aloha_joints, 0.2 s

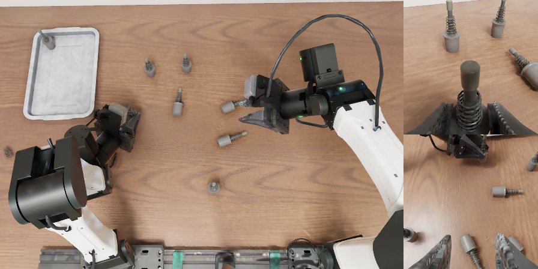R joints 14 91 70 -43 -50 -58, 312 -41 201, 9 81 -58, 99 -11 0, 36. L joints 16 110 20 65 40 14, 368 248 51, 85 -42 -33, -44 -90 3, 26. Camera 28 39 888, 32 2 -95, 0 -100 -2
[0.284, 1.917, 0.348, 1.132, 0.701, 0.249, 0.27, 0.247, 1.595, 1.220, -0.752, -0.880, -1.015, 0.38]

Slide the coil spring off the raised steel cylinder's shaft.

[0.199, 1.628, 0.367, 0.845, 0.892, 0.362, 0.00, 0.386, 1.708, 1.280, -0.643, -0.831, -0.883, 0.37]
